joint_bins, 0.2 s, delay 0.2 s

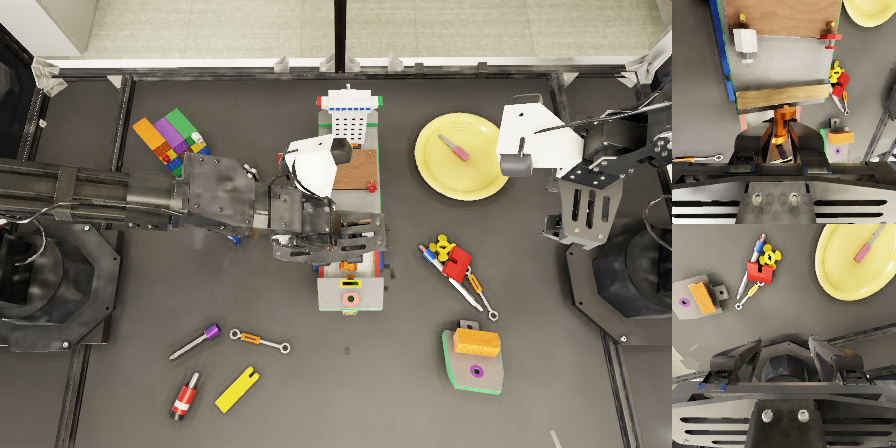R joints -17 -26 38 -1 79 -1, 66 -271 184, 0 1 -100, 96 -29 -1, 63. L joints 2 15 10 3 45 -90, 27 -10 107, 5 -35 -94, 0 -94 35, 13. Camera -119 9 684, 32 0 -95, -1 -100 -1

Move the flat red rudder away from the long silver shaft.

128 128 128 128 128 128 254 128 128 129 128 127 129 0
